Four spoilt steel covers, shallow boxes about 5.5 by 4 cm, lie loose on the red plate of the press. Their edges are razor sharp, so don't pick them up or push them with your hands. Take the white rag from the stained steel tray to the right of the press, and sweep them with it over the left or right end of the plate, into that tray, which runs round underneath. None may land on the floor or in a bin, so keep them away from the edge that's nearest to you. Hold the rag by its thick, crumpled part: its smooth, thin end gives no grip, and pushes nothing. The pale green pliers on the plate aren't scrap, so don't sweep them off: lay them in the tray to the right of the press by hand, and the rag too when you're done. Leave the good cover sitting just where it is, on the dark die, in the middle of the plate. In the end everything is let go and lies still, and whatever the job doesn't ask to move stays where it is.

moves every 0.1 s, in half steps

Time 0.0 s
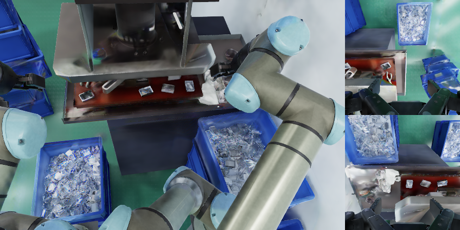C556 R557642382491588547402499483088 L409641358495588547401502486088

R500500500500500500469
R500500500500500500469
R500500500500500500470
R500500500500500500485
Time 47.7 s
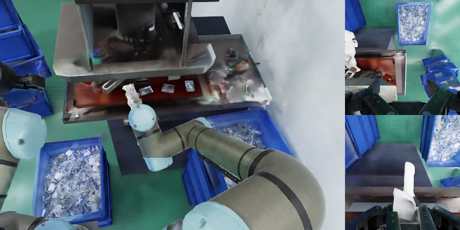C556 R486711379491586550401500483029 L409641358495588547401502486087

R527500504
R528502503
R534502506
R524500504
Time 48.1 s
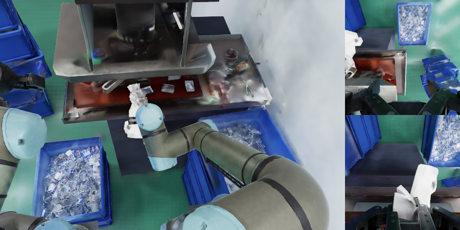C556 R492711380491586550401500484029 L409641358495588547401502486087

R524500504
R528500503
R535500505
R527500504
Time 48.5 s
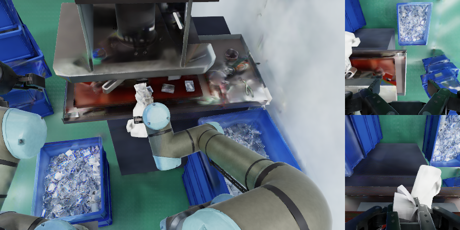C556 R496710381491586550401500484029 L409641358495588547401502486087

R524502504
R527502504
R534500503
R525500502
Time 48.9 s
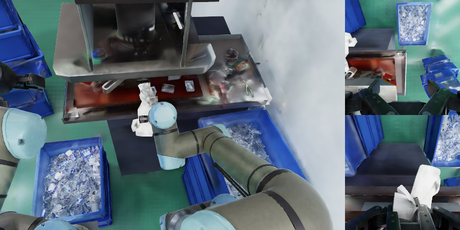C556 R501710382491586550401500483029 L409641358495588547401502486087

R525502502
R527502504
R534500503
R525502502
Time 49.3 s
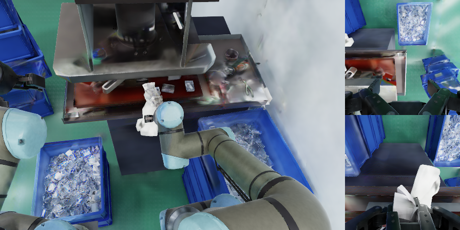C556 R506710383491586550401500483029 L409641358495588547401502486087

R525502502
R527502504
R532500504
R525502502
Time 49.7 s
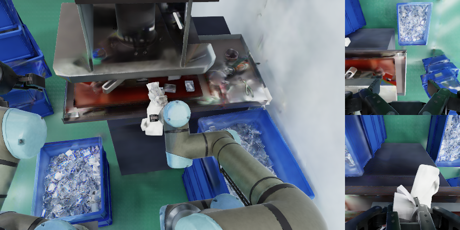C556 R511710384491586550401500483029 L409641358495588547401502486087

R525502505
R526502507
R532502510
R524502506
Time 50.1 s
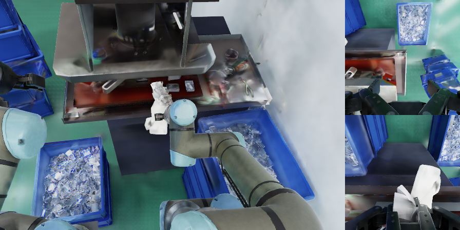C556 R515710385491586550401500483029 L409641358495588547401502486087

R524502506
R526500507
R532502510
R524502506
